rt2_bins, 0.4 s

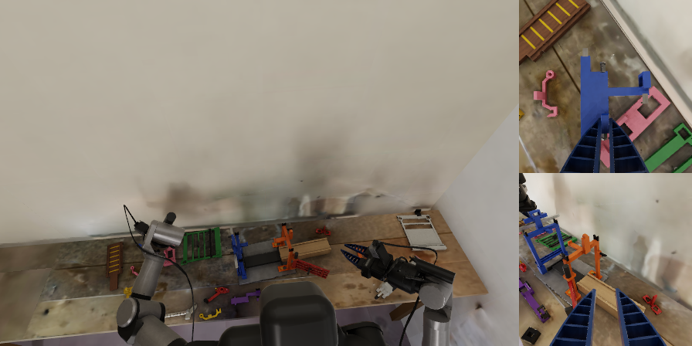R 327 -283 269, 67 66 -32, 70 -71 0, 22. L 495 481 106, 26 44 -86, 85 -53 -1, 8. Camera -65 41 1203, 65 -4 -76, -9 -100 -3

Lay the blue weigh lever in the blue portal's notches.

0 128 128 128 128 128 128 203 118 76 166 133 135 93 255
